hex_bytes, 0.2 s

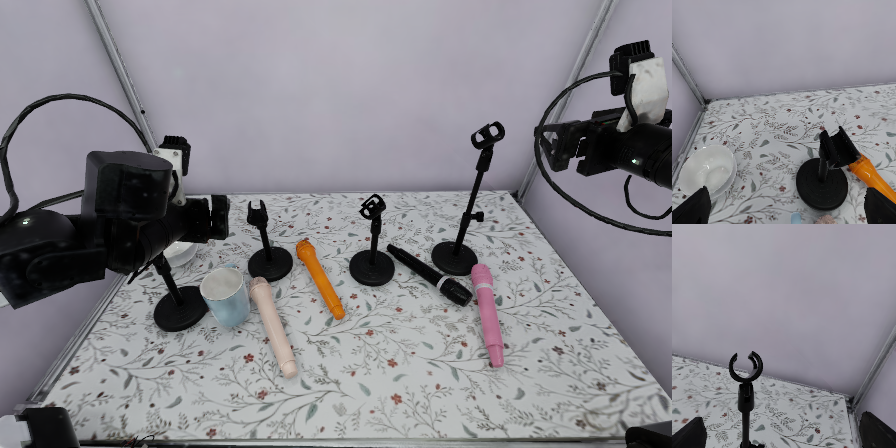R 352 184 443, -17 11 98, 97 -15 18, 92. L -238 295 412, 0 35 94, 100 9 -3, 92. Camera 579, -1 64 77, 100 1 0

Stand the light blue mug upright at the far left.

8008008008008008000006CB82F81E8106ED78A000
